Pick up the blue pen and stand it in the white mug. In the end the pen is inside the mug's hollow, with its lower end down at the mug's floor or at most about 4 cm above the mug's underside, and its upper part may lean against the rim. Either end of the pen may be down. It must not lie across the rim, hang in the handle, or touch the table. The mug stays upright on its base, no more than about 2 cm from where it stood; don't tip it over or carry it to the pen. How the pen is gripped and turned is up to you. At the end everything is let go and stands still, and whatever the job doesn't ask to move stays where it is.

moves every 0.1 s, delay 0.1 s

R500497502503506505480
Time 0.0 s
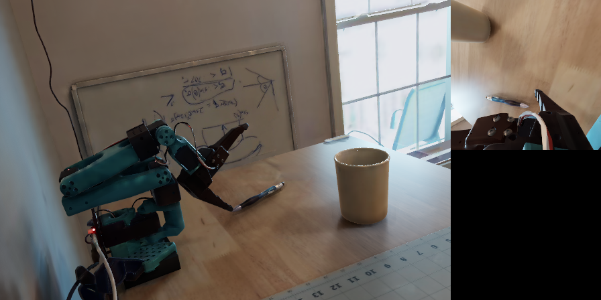C518 R494564393551585517430552451115

R500493504506511509480
R502492507507512510465
R504492510506512510476
R506493512506512511466
R507494514505513510477
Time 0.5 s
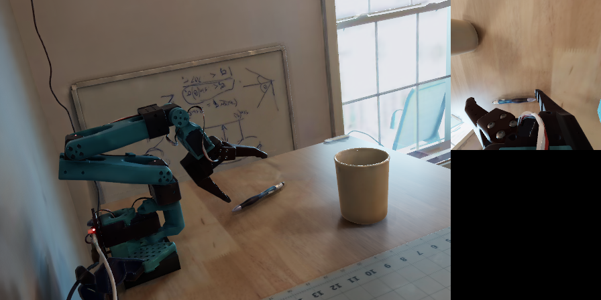C518 R494561395538591515412540474073

R507495516505513510466
R508496518504513509476
R509498520504514509486
R509498521503514509500
R509500522502514509500
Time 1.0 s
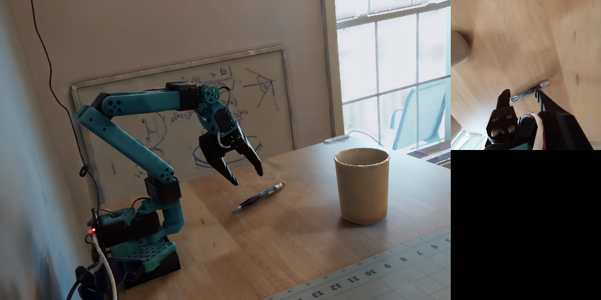C518 R499560403524596514403524504035

R509502522501515509500
R509503521500515508500
R508504521499515508500
R508505520498515508500
R508506519498516507500
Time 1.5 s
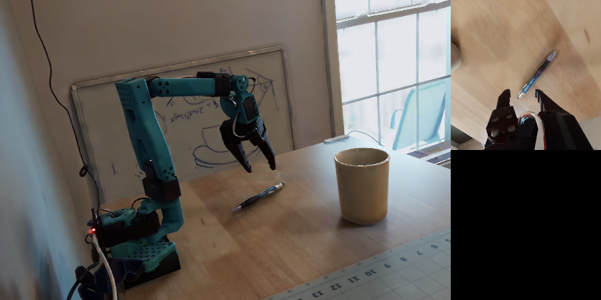C518 R505561414513599510407509535035

R506508517498516507500
R505508514497514506500
R502504509498508503500
R502504507498508503500
R502505507497510504500
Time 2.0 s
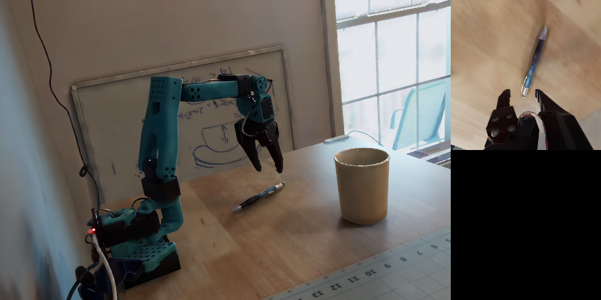C518 R509565421505600504420501560035

R501506506498508503500
R500503504499505502500
R499503503498505502500
R500505504498508503500
R500506503497508503500
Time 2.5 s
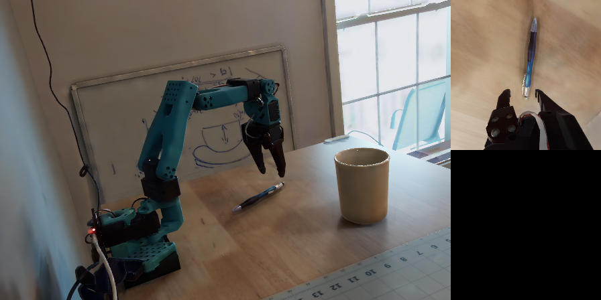C518 R510567423501600500429500571035

R500505503497507503500
R499502503498503501500
R498500502
R498499501
R499499501
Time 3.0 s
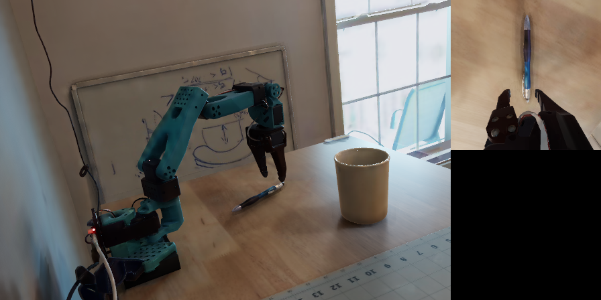C518 R510569423497600497435500576035

hold
R499499501
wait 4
R499507501
R498513501
R498512501
R499510501
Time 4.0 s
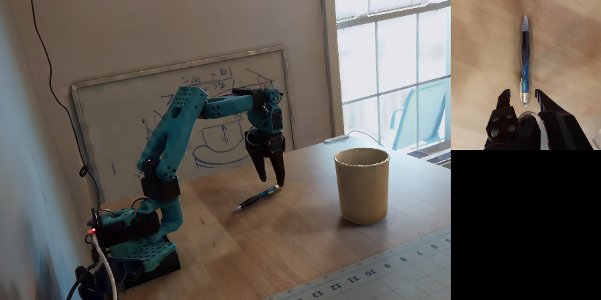C518 R509572423497600497435500576035

R500509500
R500508500
R500506500
R500505500
R500506500
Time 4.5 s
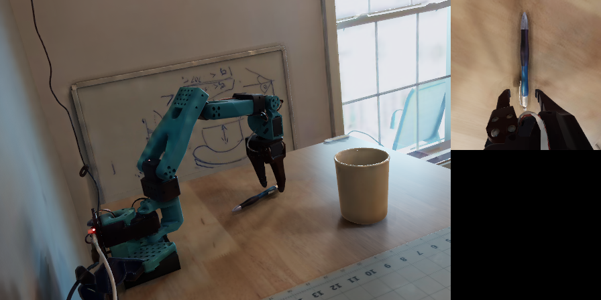C518 R509575424497600497435500576035

R501505498500501500481
R503503496500502500481
R503502497500502500472
R501501498500501500481
R501501498500501500486
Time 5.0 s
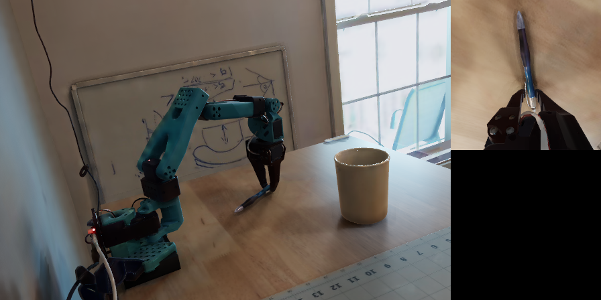C518 R509576424497600497435500576014

R502501498500501500486
R501502498500501500486
R501501498
R501501498
R501501498
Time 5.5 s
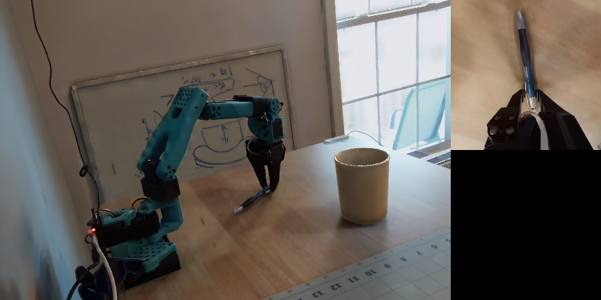C518 R509576424498600498435500576014

hold
hold
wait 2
R503489500504505496490
R506477501508509492490
R509469501511508488490
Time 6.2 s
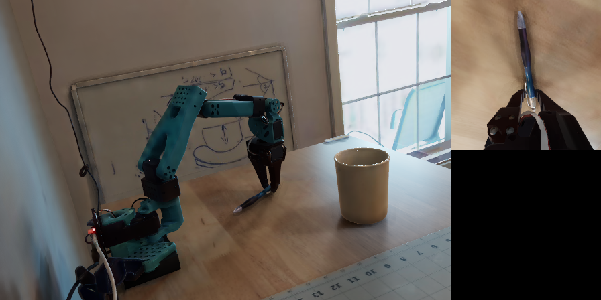C518 R510574423500600500439500579014

R512465501513507486490
R514464497513506485490
R515464496512505484490
R516464493512504484490
R517464491511504483490
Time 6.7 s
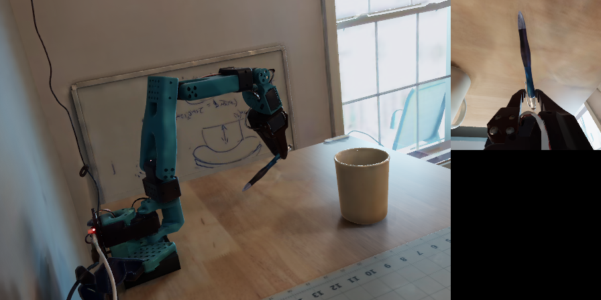C518 R518556420529594520451496587014

R517464489510504483490
R516464487508504483490
R516465486508504482490
R516466486508505481490
R516468485507505482490
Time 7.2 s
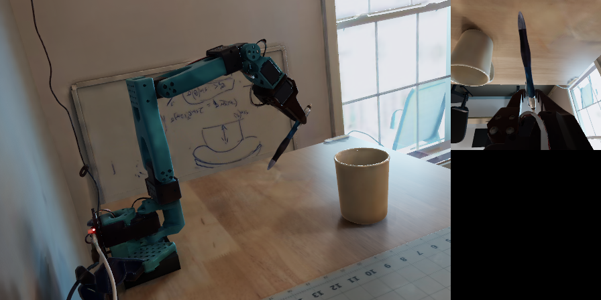C518 R527539413558576529460497591014

R516468484505505481490
R516470484505506481490
R516472484505506482490
R516477483504507483490
R517477483504507481490
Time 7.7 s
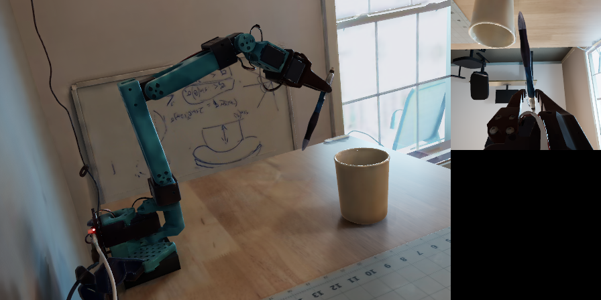C518 R537526403582551525471499596014

R516483484504507484490
R514488486503506487490
R511491490502504489490
R506495495501502494490
R505498495502502496490
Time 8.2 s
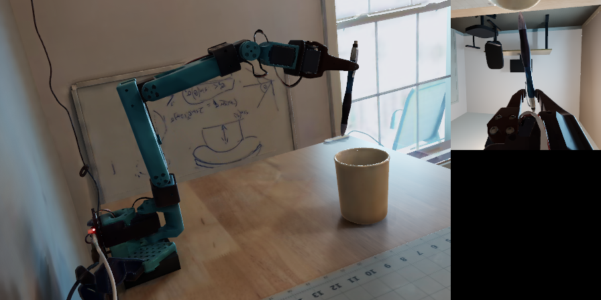C518 R543519396594530518481500598014

R506498495502502495490
R505500495502502496490
R505499497502502496490
R505499496502502496490
R504499496502502496490
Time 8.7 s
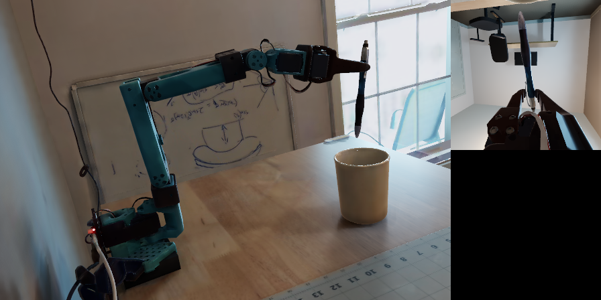C518 R546520393596522515485499599014

R504499496502502497490
R503499498
R501498501
R500497502
R500497502
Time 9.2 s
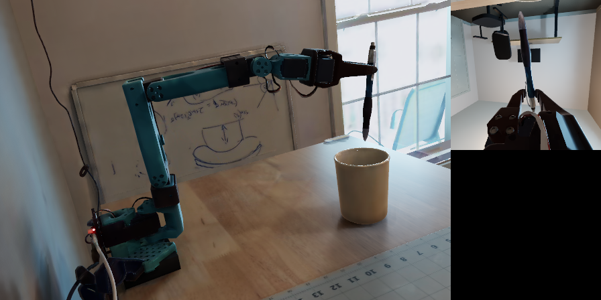C518 R548520391597520513487498599014

R500497502
R500497502
R500497502
R500498502
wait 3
R497510499
R494520498500500501490
R494533498
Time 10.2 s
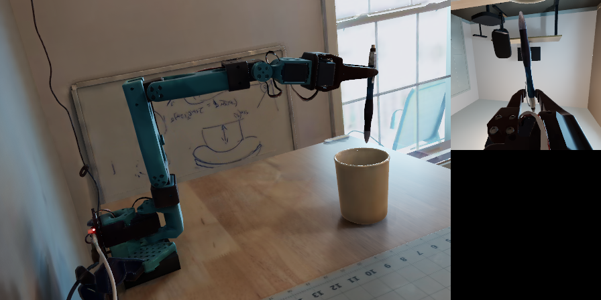C518 R547523391597520513488497599014

R496532499
R497533499
R498518500
R498518500
R498518499
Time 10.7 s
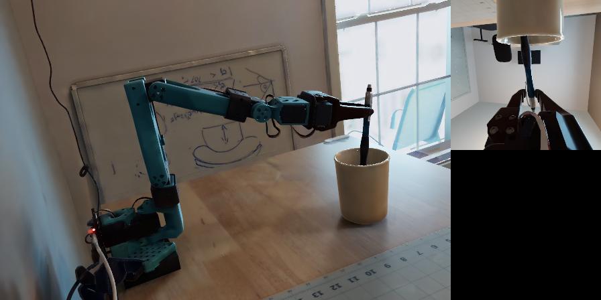C518 R546535391597518513488497599014

R498521499
R499516500
R498514500
R498510500
R499508499
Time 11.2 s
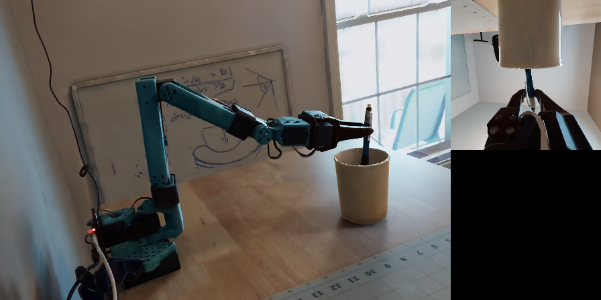C518 R545542391597519513488497599014

R499508500
R498510500
R498510500
R499509499
R499505499
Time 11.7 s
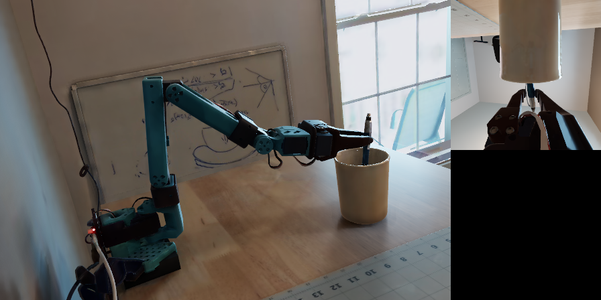C518 R545546391597519513488497599014

R499503500
R499502500
R499502500
hold
R499502500
R499502500
hold
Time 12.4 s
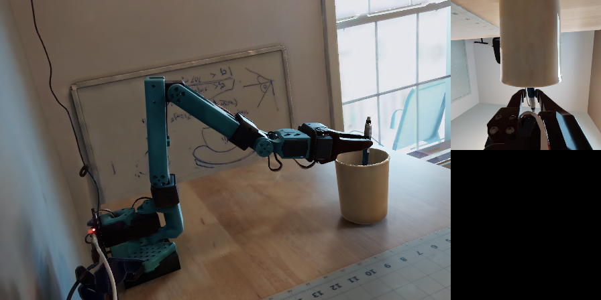C518 R545547391597519513488497599014

hold
hold
R500500500500500500517
R500500500500500500517
R500500500500500500513
hold
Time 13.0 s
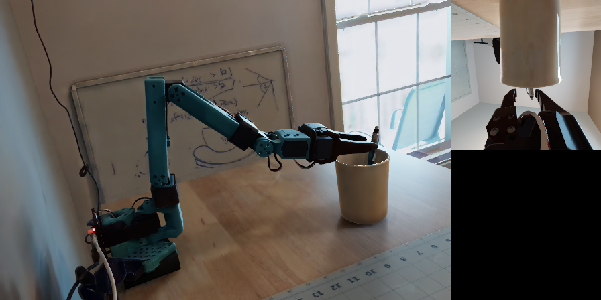C518 R545547391597519513488497599027

hold
hold
hold
R496496499500500500505
R492492499500500500505
R487481499
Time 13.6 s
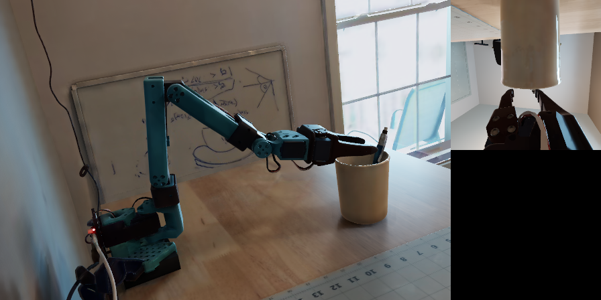C518 R544547391597520513488497599031

R484474498
R487467499
R489466499
R494477499
R499489499
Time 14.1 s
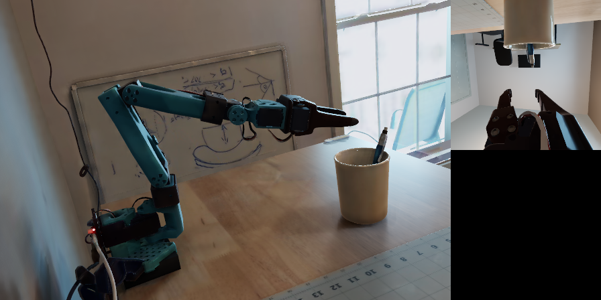C518 R537535390597522513488497599033

R500497500
R500497501
R500497500
R500496500
R500497500
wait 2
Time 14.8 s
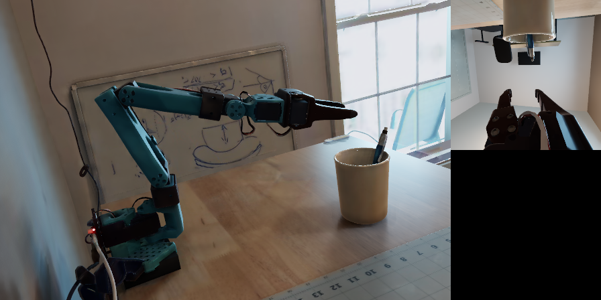C518 R537533390597521513488497599033

hold
hold
hold
hold
hold
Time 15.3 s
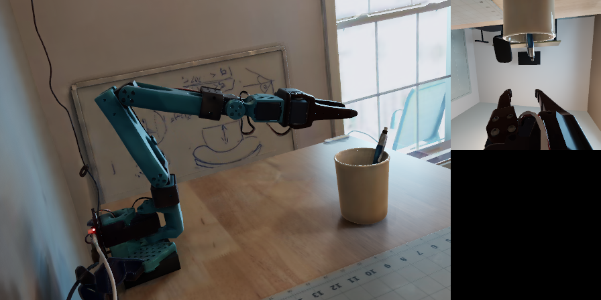C518 R537533390597521513488497599033

hold
hold
hold
hold
hold
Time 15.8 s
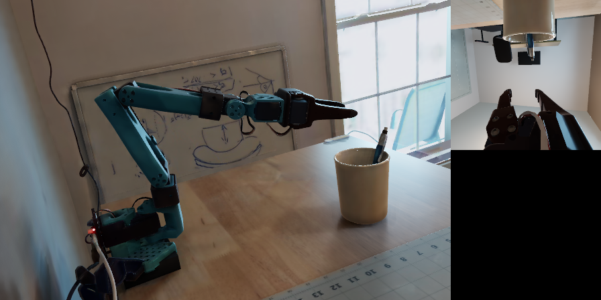C518 R537533390597521513488497599033

hold
hold
hold
hold
hold
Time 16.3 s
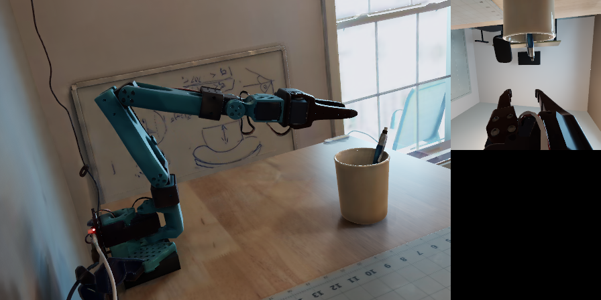C518 R537533390597521513488497599033

done
